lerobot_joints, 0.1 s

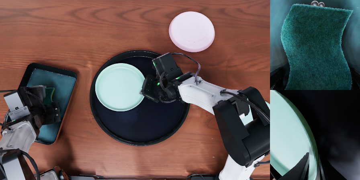R joints 29 110 58 -13 -21 50, 323 -6 19, 16 50 -85, -25 -82 -52, 15. L joints 27 80 24 -8 7 14, 254 344 18, 46 8 -89, 15 -99 -1, 81. Camera 24 38 890, 33 -1 -94, 1 -100 2
{"right_j1.pos": 29.1, "right_j2.pos": 110.4, "right_j3.pos": 57.5, "right_j4.pos": -13.4, "right_j5.pos": -21.0, "right_j6.pos": 50.0, "right_grip.pos": 15, "left_j1.pos": 27.0, "left_j2.pos": 80.0, "left_j3.pos": 24.2, "left_j4.pos": -8.1, "left_j5.pos": 6.9, "left_j6.pos": 14.1, "left_grip.pos": 82}

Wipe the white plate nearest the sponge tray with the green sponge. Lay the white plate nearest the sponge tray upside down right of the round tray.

{"right_j1.pos": 29.1, "right_j2.pos": 110.4, "right_j3.pos": 57.5, "right_j4.pos": -13.4, "right_j5.pos": -21.0, "right_j6.pos": 50.0, "right_grip.pos": 14, "left_j1.pos": 26.3, "left_j2.pos": 80.6, "left_j3.pos": 24.6, "left_j4.pos": -8.3, "left_j5.pos": 6.9, "left_j6.pos": 13.7, "left_grip.pos": 81}
